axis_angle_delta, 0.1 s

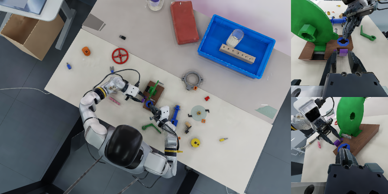R 247 -16 35, 49 81 -31, 68 -58 -45, 0. L 262 42 37, -7 -87 -48, -100 8 0, 25. Camera 49 -72 1468, 16 7 -98, 40 -91 0

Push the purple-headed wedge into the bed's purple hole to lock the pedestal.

right position: -0.5 0.0 -1.0; rotation: -0.40 0.90 0.15 2.5
left position: 0.8 -0.1 0.1; rotation: -0.61 -0.62 -0.50 0.4; gripper: 2.5
